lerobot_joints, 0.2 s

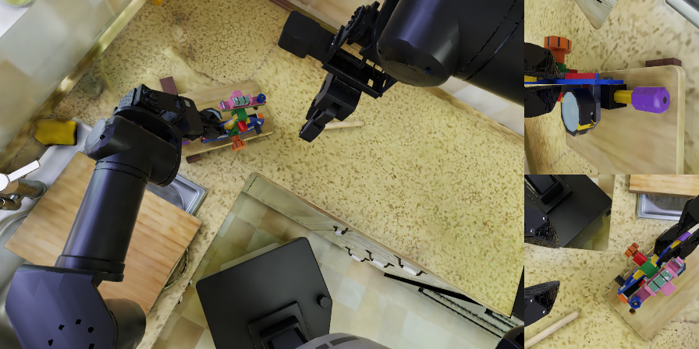R joints 48 -161 -49 -73 -105 71 33, 501 -157 276, -2 14 -99, 71 -69 -11, 42. L joints -84 14 -93 -41 -139 -16 63, 607 -1 131, -1 -60 -80, 100 0 -1, 6. Camera 363 79 799, 13 -20 -97, -36 -92 14
{"right_j1.pos": 48.3, "right_j2.pos": -160.8, "right_j3.pos": -48.9, "right_j4.pos": -73.4, "right_j5.pos": -105.5, "right_j6.pos": 70.6, "right_j7.pos": 32.8, "right_grip.pos": 46, "left_j1.pos": -83.6, "left_j2.pos": 14.2, "left_j3.pos": -92.6, "left_j4.pos": -41.2, "left_j5.pos": -139.3, "left_j6.pos": -15.6, "left_j7.pos": 62.8, "left_grip.pos": 7}

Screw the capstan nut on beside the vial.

{"right_j1.pos": 48.3, "right_j2.pos": -160.8, "right_j3.pos": -48.9, "right_j4.pos": -73.4, "right_j5.pos": -105.5, "right_j6.pos": 70.6, "right_j7.pos": 32.8, "right_grip.pos": 47, "left_j1.pos": -83.1, "left_j2.pos": 13.2, "left_j3.pos": -92.7, "left_j4.pos": -39.0, "left_j5.pos": -139.4, "left_j6.pos": -14.3, "left_j7.pos": 63.0, "left_grip.pos": 0}
